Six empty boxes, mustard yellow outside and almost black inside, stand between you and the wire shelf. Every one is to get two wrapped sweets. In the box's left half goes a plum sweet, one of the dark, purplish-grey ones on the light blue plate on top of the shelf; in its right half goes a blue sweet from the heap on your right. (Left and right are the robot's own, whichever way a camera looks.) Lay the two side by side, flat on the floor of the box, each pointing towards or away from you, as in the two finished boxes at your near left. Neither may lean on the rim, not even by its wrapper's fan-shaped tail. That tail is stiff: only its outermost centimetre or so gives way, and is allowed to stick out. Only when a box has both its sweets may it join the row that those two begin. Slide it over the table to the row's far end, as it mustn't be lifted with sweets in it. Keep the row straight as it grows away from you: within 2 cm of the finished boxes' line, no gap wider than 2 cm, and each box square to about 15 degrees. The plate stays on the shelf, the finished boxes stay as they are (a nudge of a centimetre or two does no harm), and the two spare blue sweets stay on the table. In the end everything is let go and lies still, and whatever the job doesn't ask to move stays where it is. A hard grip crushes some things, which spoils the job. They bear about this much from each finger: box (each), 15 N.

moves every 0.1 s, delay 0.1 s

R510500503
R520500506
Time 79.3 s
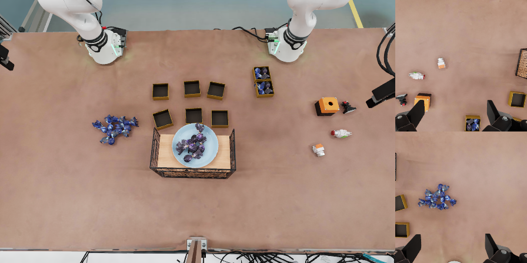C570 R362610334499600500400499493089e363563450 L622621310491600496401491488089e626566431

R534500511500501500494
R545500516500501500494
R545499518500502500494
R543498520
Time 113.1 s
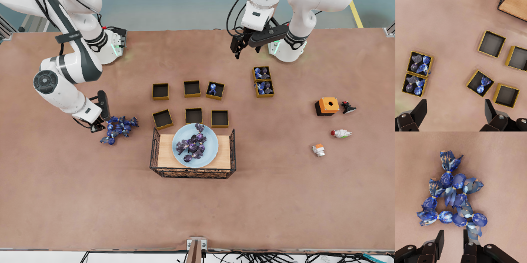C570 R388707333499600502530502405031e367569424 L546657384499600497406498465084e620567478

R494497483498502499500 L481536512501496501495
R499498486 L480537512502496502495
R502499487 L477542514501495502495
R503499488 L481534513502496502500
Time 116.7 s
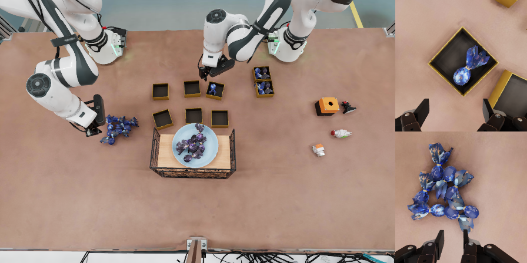C570 R386706328500600500528500404031e366570422 L516719404500600499413499451079e601573422

hold
hold
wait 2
L500508497
L500517494500498499500
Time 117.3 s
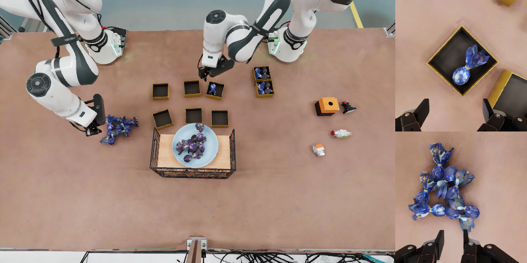C570 R385706328500600500528500404031e366570422 L516719404500600499413499451079e601573421

L500525495
L498531499
L497531502
L497529503
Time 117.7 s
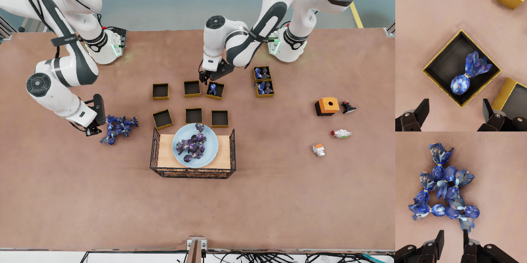C570 R385706328500600500528500404031e366570422 L516725402500600498414499450079e598576418

L497519502
L497509500
L499502494
L500498489
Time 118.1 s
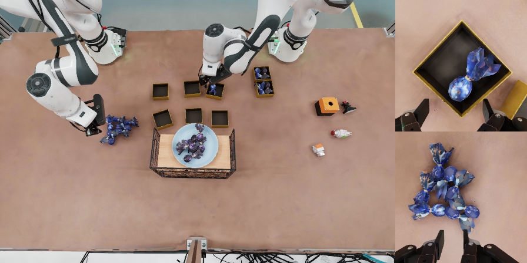C570 R386706328500600500528500404031e366570422 L516732403501600500414501449079e595580413

L503497484
L504497481
L510497481500498500500
L514496481500495500500
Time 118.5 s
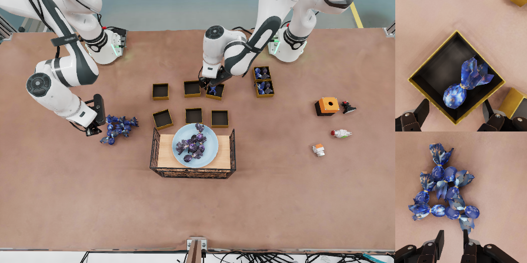C570 R386706328500600500528500404031e367570422 L516732399500600499415500448079e595580412

L522496481501490500500
L528495481501484500500
L535495482501483501500
L542495484501484500500
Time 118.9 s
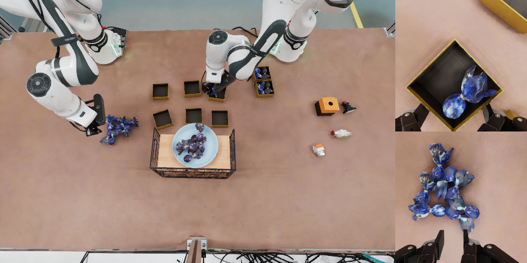C570 R386706328500600500528500404031e367570422 L520732392500600499420500440079e597580411

L543493487501488500500
L542491490500492500500
L537489493499495500500
L533488495
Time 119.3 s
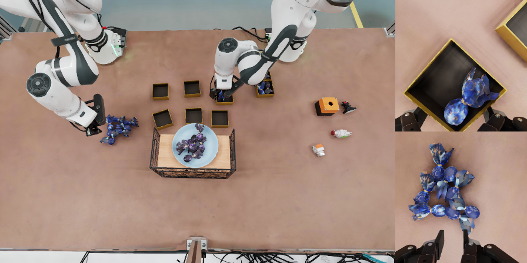C570 R386706329500600500528500404031e367570422 L528734387500600500427500431079e601580410

L532488496499500500500
L532488496
L537489493500502500500
L541489491
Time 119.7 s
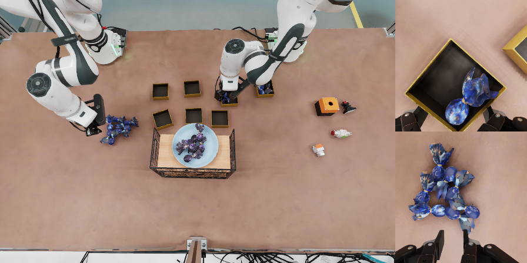C570 R386706329500600500528500404031e367570422 L534733384500600500428500431079e604578411

L547489487
L548489487
L542490490
L538490493
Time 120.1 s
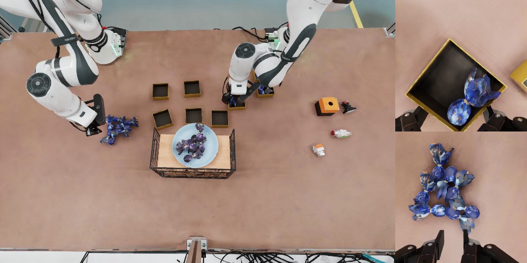C570 R386706329500600500528500404031e367570422 L544733379500600500427500432079e608576411

L533490496
L529490497
L527490497
L523491499
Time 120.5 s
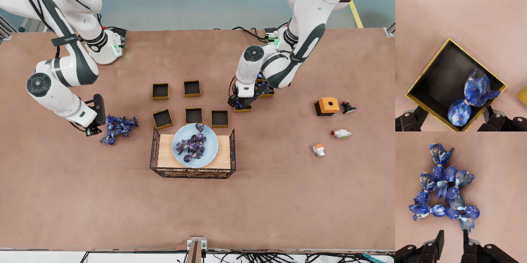C570 R386706329500600500528500404031e367570422 L550733376499600500427500432079e611575412

L522491500
L521491501
L521491500
L522491500
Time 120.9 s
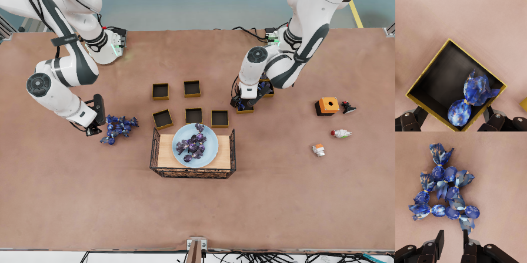C570 R386706329500600500528500404031e367570422 L553733375499600500427500432079e612575412

L522492499
L520492501
L517491502
L514491504
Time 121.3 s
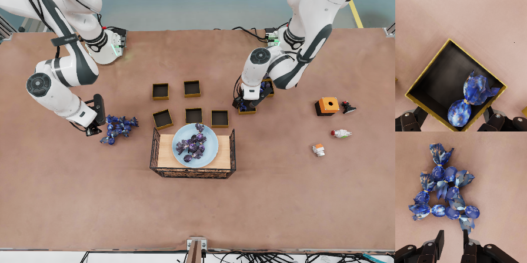C570 R386706329500600500528500404031e367570422 L555734374499600500427500432079e613575412

L513490504
L513490504
L513490504
L511491503
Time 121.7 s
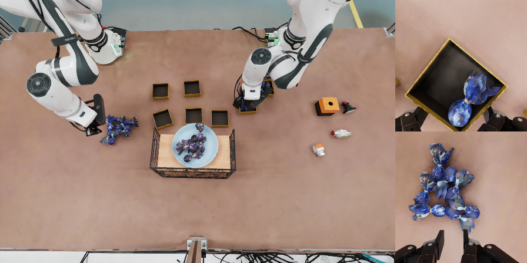C570 R386706329500600500528500404031e367570422 L556734374499600501427500432079e613575413

L508491502
L503493501
L499496500
L497499500
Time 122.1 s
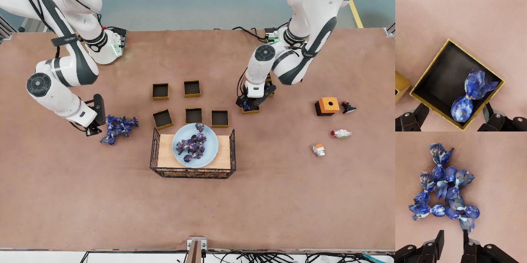C570 R386706329500600500528500404031e367570422 L559731375500600499427500432079e613572416

L497502499
L497503500
L498503499
L497503499
L497503500
L497503500
L497503500
L497503500
L495495502
L492487504
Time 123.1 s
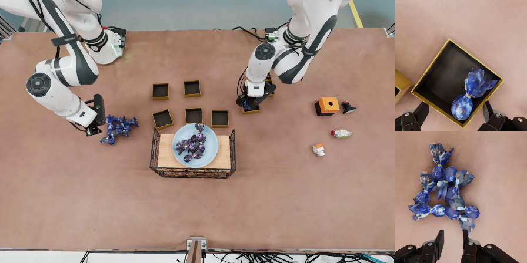C570 R386706328500600500528500404031e367570422 L559731375500600499427499432079e614572418

L490468501500502500495
L492450496499503498495
L493433486497508496492
L493422478495511495500
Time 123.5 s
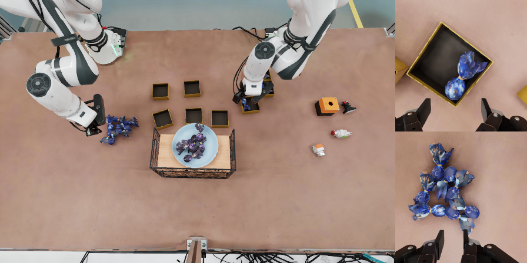C570 R386706328500600500528500404031e367570422 L553725377496600504426499432075e614570422

L491417473495513495492
L488417473495514496495
L484419473496514496491
L481422474497514497495
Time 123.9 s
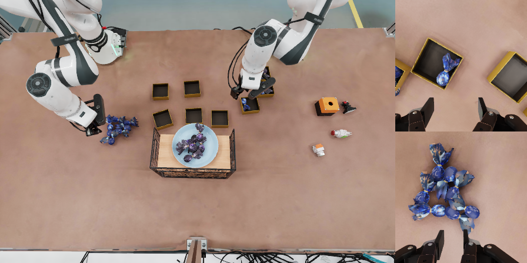C570 R386706328500600500528500404031e367570422 L548703369498600502418499442066e612565438

L475426473498515498491
L470429472499515499495
L465435467500515499490
L462441461500516498494
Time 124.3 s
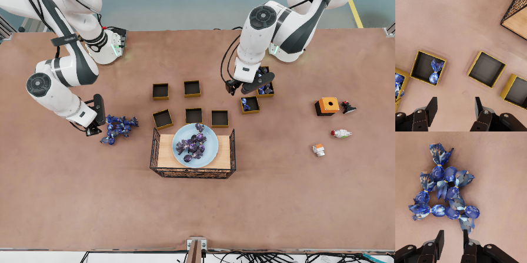C570 R386706328500600500528500404031e367570422 L540682361498600500411498455058e612565442

L462456459500515498490
L463471458501513498495
L464482458501512498500
L474491467501508497500
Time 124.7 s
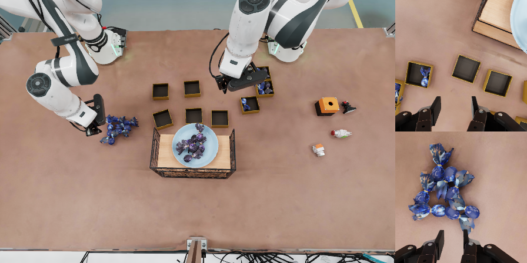C570 R386706328500600500528500404031e367570422 L529667352498600499405497469048e612566434

L474494467501508497500
L473494465500508497500
L477493467499507496500
L477495466499506496495
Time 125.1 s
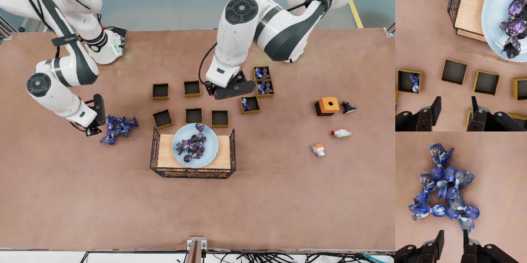C570 R386706328500600500528500404031e367570422 L520666345497600501403497477047e611571420

L478497466498506496495
L475499461498507496492
L471500458498508496500
L473501460498507496500
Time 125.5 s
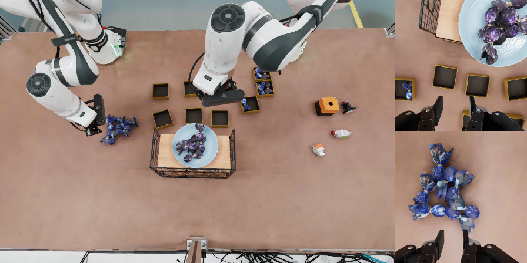C570 R386706328500600500528500404031e367570422 L512664337496600501401497484041e607578410

L473502460498506496495
L475502461498506496495
L478501463497505496495
L481501467497504496500
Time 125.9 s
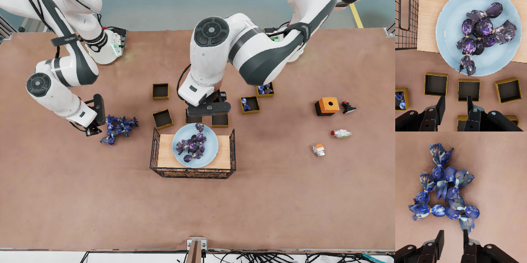C570 R386706328500600500528500404031e367570422 L503665329496600503400496491035e600587401

L485500471497504495500
L489500474496503495500
L492500477496502495500
L494500479496501495500
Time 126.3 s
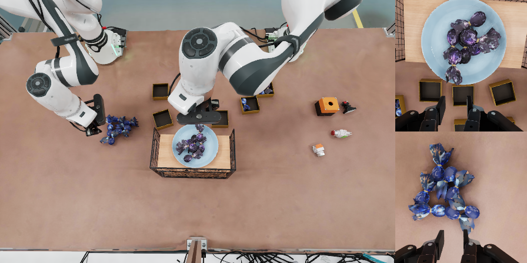C570 R386706328500600500528500404031e367570422 L498665324496600503400496496035e593595396

L496499481496501495500
L497499482495501495500
L497499482495501495500
L498500484495501495500
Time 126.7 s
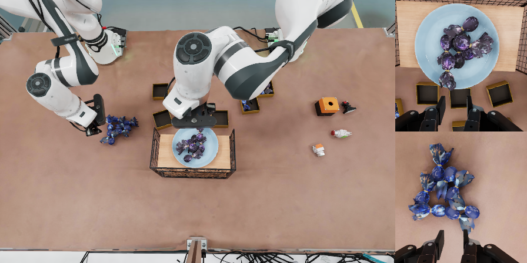C570 R386706328500600500528500404031e367570422 L495665321496600504400496498035e589600395

L501500486495500495500
L503500488496500495500
L505500489496500495500
L506499490495499494500
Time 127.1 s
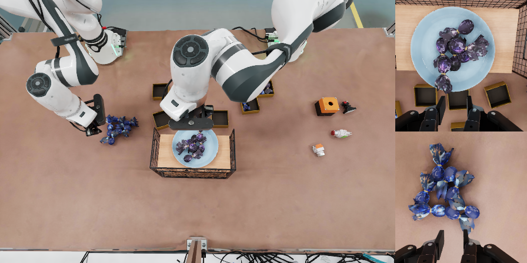C570 R386706328500600500528500404031e367570422 L493665320495600504400495499035e586603394

L506499490495499494500
L504499493496499495500
L501500496497499497500
L500501498
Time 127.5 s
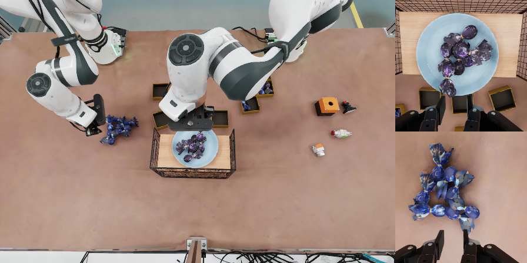C570 R386706328500600500528500404031e367570422 L495665318499600501400499500035e585605395

L501501499
L502501499
hold
hold
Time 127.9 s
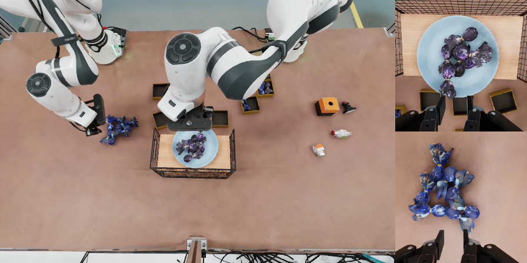C570 R386706328500600500528500404031e367570422 L495665317500600499400500499035e584605395

hold
hold
R507501506500501500500 L507500502500502501500
R515501511 L513500502500504501500
R522501517500503500500 L517506504500508501500
